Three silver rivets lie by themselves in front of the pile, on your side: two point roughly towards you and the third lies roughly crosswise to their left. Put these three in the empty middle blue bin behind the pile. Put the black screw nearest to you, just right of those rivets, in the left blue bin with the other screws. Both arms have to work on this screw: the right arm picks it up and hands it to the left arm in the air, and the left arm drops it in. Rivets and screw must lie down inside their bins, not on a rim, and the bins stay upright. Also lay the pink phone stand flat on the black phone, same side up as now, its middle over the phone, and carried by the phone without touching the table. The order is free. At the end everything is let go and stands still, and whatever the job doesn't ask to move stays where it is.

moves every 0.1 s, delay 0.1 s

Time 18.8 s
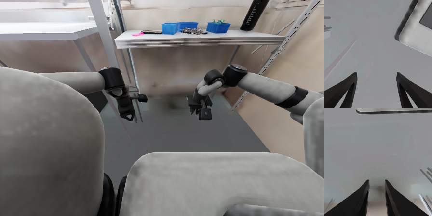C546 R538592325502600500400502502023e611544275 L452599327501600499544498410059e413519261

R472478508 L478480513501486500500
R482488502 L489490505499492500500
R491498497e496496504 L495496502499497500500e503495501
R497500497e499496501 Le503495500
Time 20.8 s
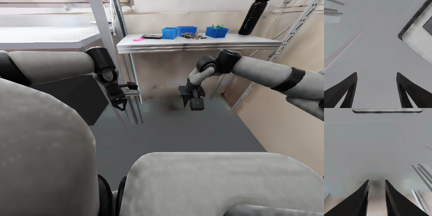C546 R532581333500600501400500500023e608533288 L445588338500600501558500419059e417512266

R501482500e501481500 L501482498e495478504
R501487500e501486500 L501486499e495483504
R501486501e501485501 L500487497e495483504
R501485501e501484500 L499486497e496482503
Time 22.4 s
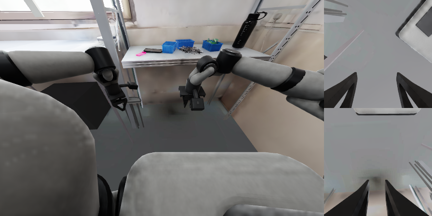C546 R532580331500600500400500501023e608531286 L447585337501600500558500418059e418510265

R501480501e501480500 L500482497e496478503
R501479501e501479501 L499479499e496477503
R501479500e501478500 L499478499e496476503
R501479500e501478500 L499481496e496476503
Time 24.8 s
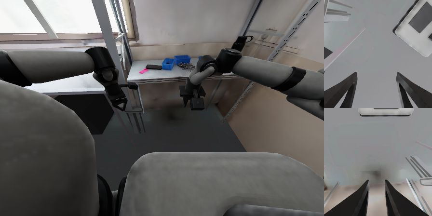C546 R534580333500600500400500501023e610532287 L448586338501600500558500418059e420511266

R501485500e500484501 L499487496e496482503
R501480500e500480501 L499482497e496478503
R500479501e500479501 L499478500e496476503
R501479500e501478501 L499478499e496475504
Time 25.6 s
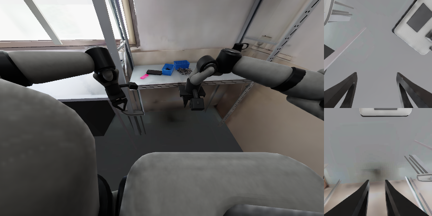C546 R526580326500600500400500500023e603532282 L440586331501600500559500419059e412511259

R501485501e501484500 L499486497e496482503
R501481501e501481501 L499481499e495478503
R501486500e501486501 L500485499e495482504
R501488500e501487500 L499489497e496485504
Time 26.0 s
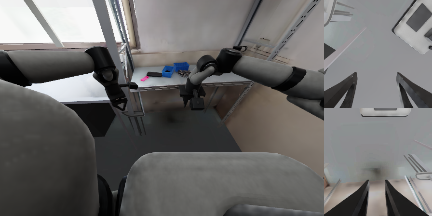C546 R530579327500600500400500500023e607532282 L444585332501600500558500419059e416511260

R501494500e501493501 L499495497e496491503
R501497501e501497501 L500498498e495494504
Re501499501 L500500498e495495504
Re501499501 L500500498e495496504
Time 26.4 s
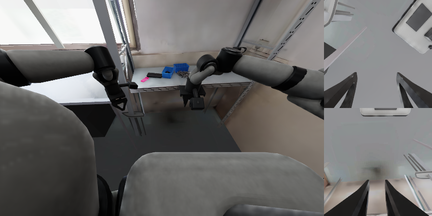C546 R530582330500600501400500501023e606534284 L444588336500600501558500418059e415513264

Re501499501 L500500498e495496504
Le495496504
Le495496504
Le495496504
Le495496504
Le495496504
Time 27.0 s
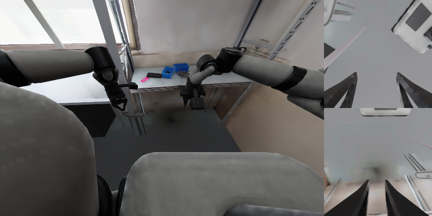C546 R530582330500600501400500501023e606534285 L444588336500600500558500418059e415513264

B505499500
B509497500
B514495500
B517494500
B518494500
B518494500
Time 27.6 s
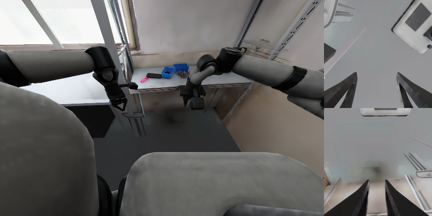C546 R533577331500600501400500501023e609529285 L447583335500600500558500419059e419508264

B518494500
B518494500
B518493500
B518493500
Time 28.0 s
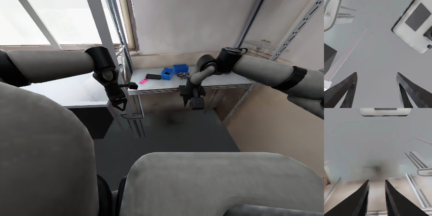C546 R533580332500600501400500501023e609532286 L447587336500600500558500419059e419511264

B519493500
B519494500
B519494500
B518494500
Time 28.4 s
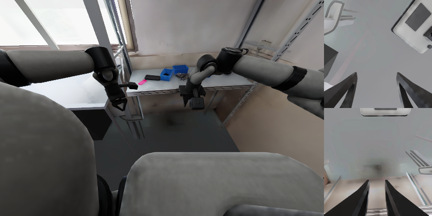C546 R533581330501600501400500502023e609533284 L447587336500600500557500418059e418512264

B518494501
B518493500
B518493500
B518493500
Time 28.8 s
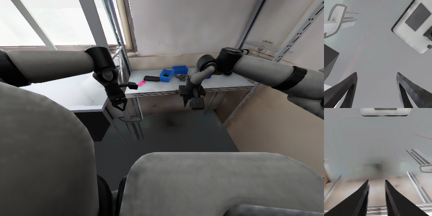C546 R532579331501600501400500502023e608531284 L446586336500600500557500418059e417510264

B518494500
B518494500
B518494500
B518494500
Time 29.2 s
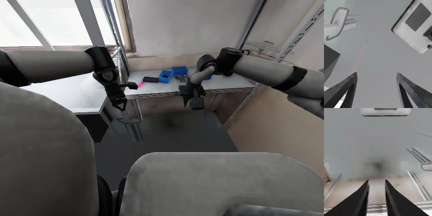C546 R532580329500600501400500500023e609532284 L446586333500600500558500419059e418511261

B518493500
B518493500
B519493500
B519494500
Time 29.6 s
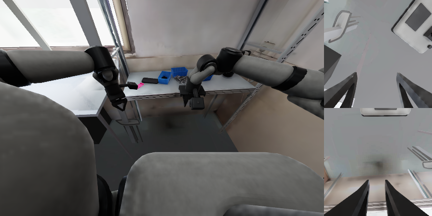C546 R534580329500600501400500500023e610532284 L448587333500600500559500419059e420512262

B519494500
B518494500
B518494500
B518493500
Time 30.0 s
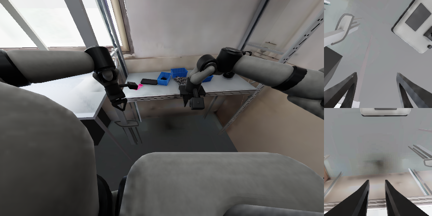C547 R532583330500600501400500501023e609535285 L447590335500600500558500419059e418514263

B518493500
B518493500
B518494500
B518494500
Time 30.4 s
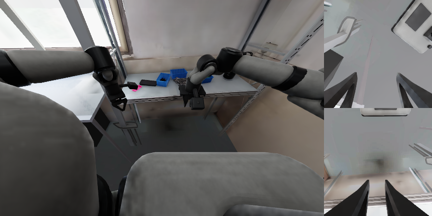C546 R531581331500600501400500501023e607533285 L445587336500600500558500419059e417512264

B518494500
B518494500
B518493500
B519493500
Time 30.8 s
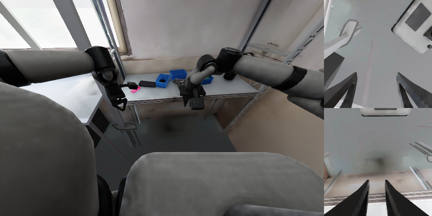C546 R529582332500600501400500501023e605534286 L443588337500600500558500419059e415513265

B519493500
B519494500
B518494500
B518494500
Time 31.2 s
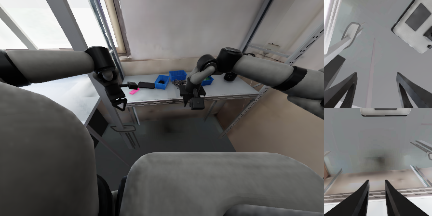C546 R527580327500600501400500501023e604532281 L442586332500600500558500419059e413511260

B518494500
B518493500
B518493500
B518493500
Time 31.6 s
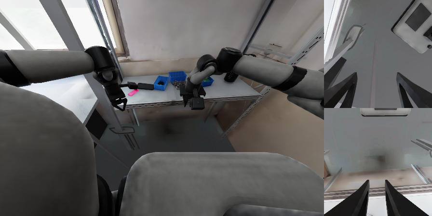C546 R530578335500600501400500500023e607531290 L444585339500600500559500419059e417510267

B518494500
B518494500
B518494500
B518494500
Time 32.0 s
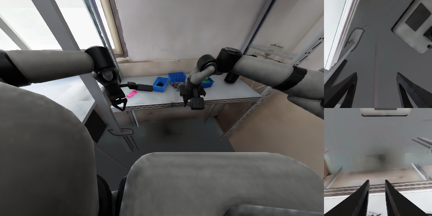C546 R532582330500600501400500501023e608534285 L446589335500600500558500419059e418514263

B519493500
B519493500
B519493500
B518494500
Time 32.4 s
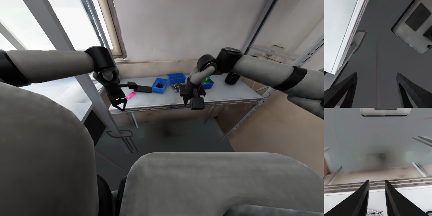C546 R533579332500600501400500501023e609531287 L447585337500600500558500419059e419510265

B518494500
B518494500
B518494500
B518493500
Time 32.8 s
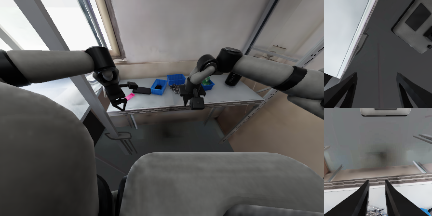C546 R532581329500600501400500501023e608533284 L446587334500600500558500418059e418512263

B518493500
B518493500
B518494500
B519494500
